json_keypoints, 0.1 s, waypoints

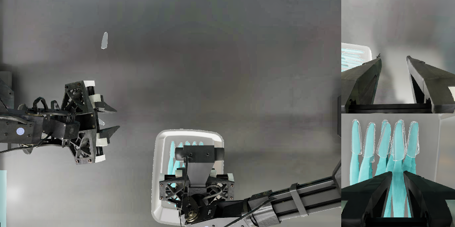R -126 -45 38, 34 1 -94, 1 -100 -1, 9. L -16 129 107, 6 -40 -91, 99 16 0, 27. Camera -12 -9 870, 1 2 -100, 1 -100 -2
{"right": {"points": [-167.3, -46.6, 150.8, -126.4, -31.0, 38.1, -126.1, -59.9, 37.9]}, "left": {"points": [-23.4, 177.5, 217.0, 7.2, 132.8, 107.3, -39.5, 125.5, 107.4]}}

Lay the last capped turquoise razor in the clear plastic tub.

{"right": {"points": [-164.6, -50.3, 141.3, -121.6, -40.8, 29.3, -121.3, -60.8, 29.5]}, "left": {"points": [-23.4, 176.7, 217.1, 7.8, 132.0, 107.5, -39.9, 124.6, 107.5]}}
